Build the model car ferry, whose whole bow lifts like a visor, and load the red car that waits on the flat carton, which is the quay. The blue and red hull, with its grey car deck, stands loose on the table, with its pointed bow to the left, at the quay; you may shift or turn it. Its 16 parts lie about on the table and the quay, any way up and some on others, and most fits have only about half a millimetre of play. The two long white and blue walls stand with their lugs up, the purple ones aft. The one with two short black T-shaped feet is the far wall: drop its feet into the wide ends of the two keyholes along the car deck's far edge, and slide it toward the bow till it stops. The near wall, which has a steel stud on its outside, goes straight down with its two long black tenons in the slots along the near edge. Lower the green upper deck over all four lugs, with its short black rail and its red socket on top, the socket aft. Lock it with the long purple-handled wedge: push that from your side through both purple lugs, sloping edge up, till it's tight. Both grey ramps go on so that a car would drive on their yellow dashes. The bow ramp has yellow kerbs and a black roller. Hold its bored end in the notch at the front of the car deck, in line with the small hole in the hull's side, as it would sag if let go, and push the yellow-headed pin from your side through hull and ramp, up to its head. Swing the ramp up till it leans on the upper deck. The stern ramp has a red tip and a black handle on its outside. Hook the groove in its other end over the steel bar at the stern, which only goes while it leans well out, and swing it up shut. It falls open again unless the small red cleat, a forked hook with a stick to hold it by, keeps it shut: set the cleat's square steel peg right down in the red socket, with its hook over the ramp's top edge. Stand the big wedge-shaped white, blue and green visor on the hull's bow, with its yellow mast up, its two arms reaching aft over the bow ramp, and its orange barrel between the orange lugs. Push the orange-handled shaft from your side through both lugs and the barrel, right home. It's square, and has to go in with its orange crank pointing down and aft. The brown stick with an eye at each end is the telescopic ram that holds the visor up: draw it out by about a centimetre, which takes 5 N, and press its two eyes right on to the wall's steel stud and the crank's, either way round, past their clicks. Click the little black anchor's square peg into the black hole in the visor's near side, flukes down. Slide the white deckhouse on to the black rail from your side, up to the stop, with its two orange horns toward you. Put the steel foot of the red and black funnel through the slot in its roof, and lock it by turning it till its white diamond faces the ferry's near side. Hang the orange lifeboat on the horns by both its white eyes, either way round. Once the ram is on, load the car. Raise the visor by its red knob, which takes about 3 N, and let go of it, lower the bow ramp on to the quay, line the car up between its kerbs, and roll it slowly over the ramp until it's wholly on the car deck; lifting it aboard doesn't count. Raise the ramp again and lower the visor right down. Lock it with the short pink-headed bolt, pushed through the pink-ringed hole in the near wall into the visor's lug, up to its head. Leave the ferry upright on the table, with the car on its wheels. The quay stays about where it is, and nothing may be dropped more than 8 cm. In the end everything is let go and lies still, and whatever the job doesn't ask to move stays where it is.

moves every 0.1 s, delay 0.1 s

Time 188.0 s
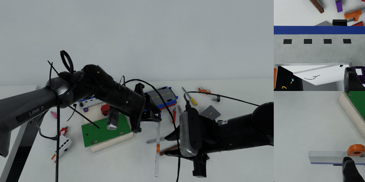C547 R514602299431570518511486598030 L510605322571570503511485598018

R496506502499500499500
R492510503499501498500
R492511504
R492510506
R493509508
R493509508
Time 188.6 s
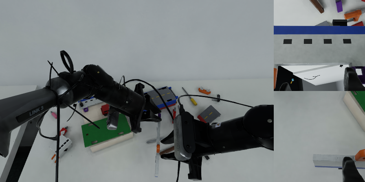C547 R511605298432572516510488599030 L510605322571570503511485598018

R493509508
R493508507
R494508507
R495507507
R497505506
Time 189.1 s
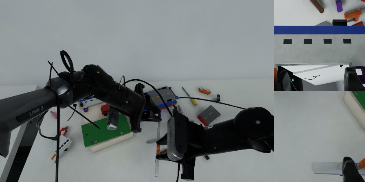C547 R509608299432572516511488599030 L510605322571570503511485598018

R498504505
R499502505
R500502505
R500503505
R500503505
R500502505
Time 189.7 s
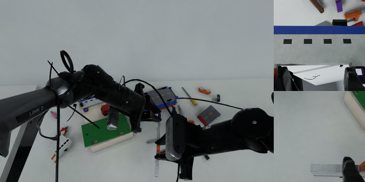C547 R509609299432572516511488599030 L510605322571570503511485598018

R500500503
R500499502
R500499502
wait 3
R500500500500500500470
R500500500500500500470
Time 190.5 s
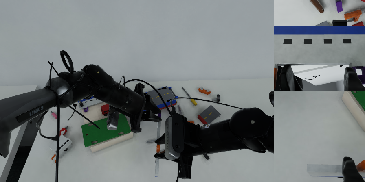C547 R508609300432572517511487599018 L510605322571570503511485598018

R500500500500500500483
R500500500500500500483
R500500500500500500483
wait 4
L500500500500500500514
L500500500500500500510
L500500500500500500507
hold
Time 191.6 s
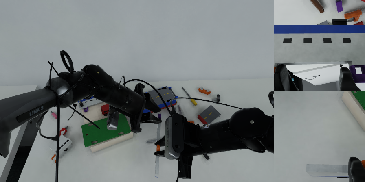C547 R508609300433572517511487599018 L510605322571570503511485598027

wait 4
L489492499500500501500
L479484499501501502500
R499500515499506501490 L470483497505504505500
R499501530499512501490 L466487492508509509500
R499502530499512501490 L474492492508508508500
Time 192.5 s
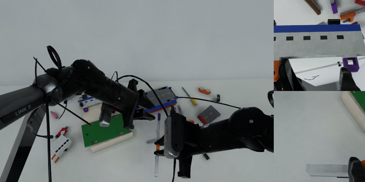C547 R508610303433572519514488598018 L503600322569572505513481597027

R500502536498515502490 L477498491508510509500
R500503540498517502490 L478503491509511510500
R500502539498517502490 L479505491508511510500
R500502542498518502490 L477505490509511511500
R500502543498519502490 L476504490510512512500
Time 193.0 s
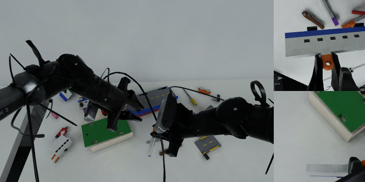C547 R507611317437571531535490593018 L495599320561579507527471592027

R500502540499517502490 L478504491509511511500
R501503541499517501490 L477504491510512511500
R501503543499517501490 L476505491510512512500
R502503540499516501490 L478504491509511511500
R502503541500517501490 L476504491510512512500
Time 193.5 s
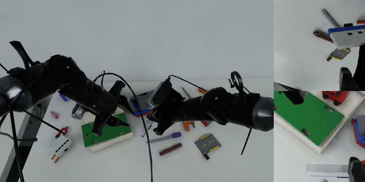C547 R506613333444571543557495582018 L487600317551586510545464582027

R501502544500518501490 L473504491512513513500
R501501534500514500490 L478504493509510511500
R501500532500513500490 L476504493510511511500
R500500532501512500490 L474504493512512513500
R500500536500514501490 L470504492515515515500
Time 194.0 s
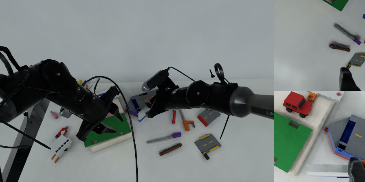C547 R506615347453572552572497569018 L479601313541590513562462569027

R500500538501515501490 L468503493516515516500
R500499542501517502490 L468503494516516516500
R500500544500518502490 L469503494516516515500
R500500531500512501490 L478503497511511511500
R500500531500513500490 L479502498511510510500
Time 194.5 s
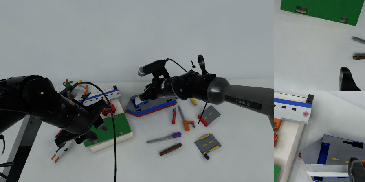C547 R506616363465571561586499551018 L468602309528593524581464547027

R500500535500514500490 L478502497511510511500
R500499533500514501490 L479502497511510510500
R503504525500510500490 L476502497512511512500
R505510519500507500490 L473502496514513514500
R505508512501503499490 L470501494515515515500
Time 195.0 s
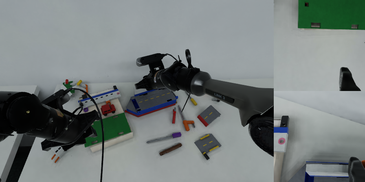C547 R506619374474572564593501536018 L460603306520592534590469531027

R503503507 L468501494516515516500
R503497504 L469501495516516516500
R503495504 L470501495516515516500
R503495504 L478500498512511511500
R503495504 L481500498510510510500
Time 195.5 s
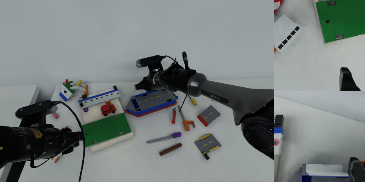C547 R507621375475573564594501535018 L449603303512587548598483507027

R502496503 L482500498510509509500
R501496502 L483500498509509509500
R499496502 L487499499508507507500
R499496501 L490499500507506506500
R499497501 L491499499506505505500
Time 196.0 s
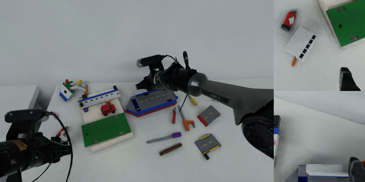C547 R507621375476572565594500535018 L443604301509583555600493495027

R499498500 L491499499506505505500
L491499499505505505500
L491499500505505505500
L493499500504503504500
L496499501503502502500
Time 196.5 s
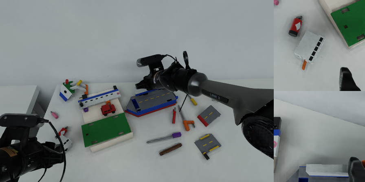C547 R507620375476572565594500535018 L440604300508580559599500487027

L498499502
L498499502
L499499502
L499499501
hold
